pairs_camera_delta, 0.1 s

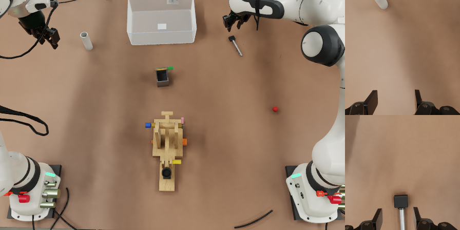R 296 -420 1375, 0 40 92, 95 -30 13, 47. L -449 -259 1034, 2 42 91, 91 37 -19, 54. Camera 1154, -1 -42 -91

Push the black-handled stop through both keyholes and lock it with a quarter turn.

R: position x=+2 y=+7 z=+12 rotation rx=+0.0 ry=+0.1 rz=+0.0 grip=+1 | L: grip=-1
